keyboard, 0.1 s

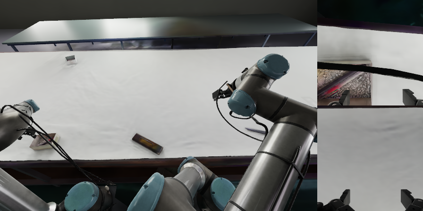R 326 476 486, -2 88 47, -100 -1 -2, 88. L -892 804 452, 0 100 0, -99 0 -12, 88. Camera 888, -1 73 68, 100 1 0

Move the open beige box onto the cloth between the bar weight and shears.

L> f1 x4
